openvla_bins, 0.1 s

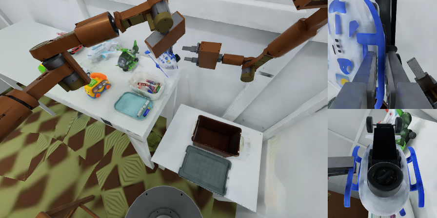R 109 -270 651, -93 -24 28, 25 15 96, 84. L 27 -271 618, 17 7 98, 76 -64 -9, 5. Base. Head 0 57. Camera 552, 0 -54 -84

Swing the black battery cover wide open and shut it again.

129 132 128 131 127 139 254 129 124 128 125 124 110 0 128 128 128 128 128
